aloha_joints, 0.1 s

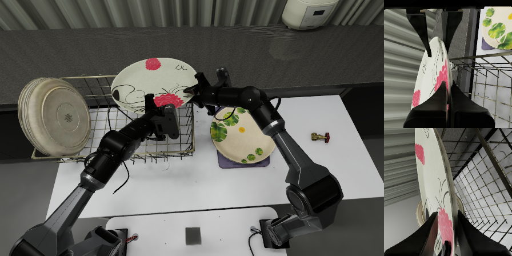R joints 23 97 -96 44 46 50, 412 -7 336, 49 73 -48, -40 -29 -87, 21. L joints -33 78 -75 2 27 63, 360 59 335, 76 -48 -43, -56 -14 -82, 3. Camera 4 5 865, 47 -3 -88, -6 -100 0
[-0.582, 1.367, -1.302, 0.027, 0.470, 1.100, 0.03, 0.401, 1.692, -1.673, 0.760, 0.807, 0.871, 0.21]

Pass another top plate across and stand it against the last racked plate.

[-0.583, 1.368, -1.301, 0.035, 0.451, 1.110, 0.00, 0.361, 1.628, -1.630, 0.761, 0.868, 0.858, 0.26]
